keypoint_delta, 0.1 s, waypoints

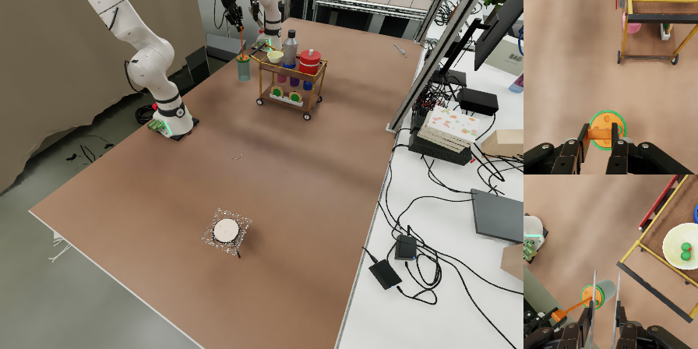R -37 375 1231, 3 95 32, 16 31 -94, 35. L -125 487 1376, 38 91 -18, -44 0 -90, 27. Camera 780, -1 80 60, 100 1 0

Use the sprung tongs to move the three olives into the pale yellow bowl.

R458541499541474528481487552 L500500501511500522488500474
